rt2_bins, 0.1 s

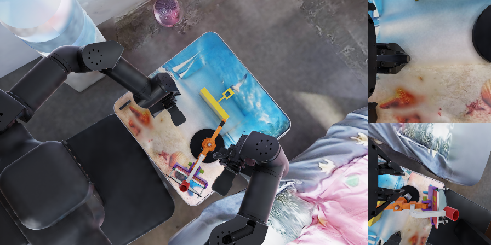R 430 -246 280, -17 -6 -98, -34 94 0, 31. L 413 102 20, -1 -1 -100, -99 14 1, 20. Camera 313 -153 1497, 7 9 -99, 78 -62 0

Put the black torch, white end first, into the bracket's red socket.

0 128 128 128 128 128 128 177 128 128 131 128 128 128 255
